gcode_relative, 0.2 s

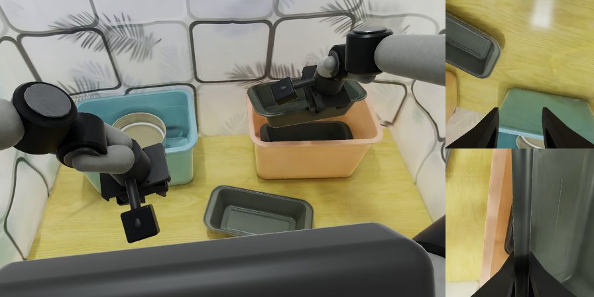R 484 -249 267, 22 3 -97, 97 10 23, 8. L 290 93 296, 15 -14 -98, -14 98 -16, 34. Camera -48 -10 790, 65 -4 -76, -10 -99 -3

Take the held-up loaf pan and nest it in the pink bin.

T1 G91 G1 X8.3 Y-5.9 Z-1.3 A-0.2 B0.4 C-2.6 S0.0
T2 G91 G1 X0.0 Y0.0 Z0.0 A0.0 B0.0 C0.0 S35.5
